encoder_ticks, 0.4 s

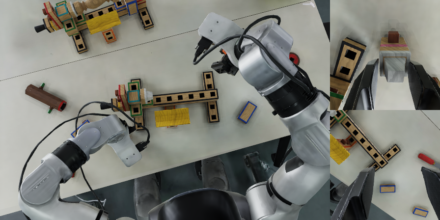R joints -149 -50 124 26 83 71 56, 326 -136 264, 27 15 -95, 68 -73 8, 50. L joints -97 70 -105 -16 5 -15 -61, 229 139 45, 0 0 -100, -34 94 0, 31. Camera 146 32 834, 16 -4 -99, -22 -98 0
353,1478,3461,2340,2996,2859,2688,50,943,2839,849,1867,2107,1874,1351,31

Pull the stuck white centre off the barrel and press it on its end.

366,1399,3435,2255,2990,2743,2691,51,863,2923,878,1757,2074,1855,1300,0
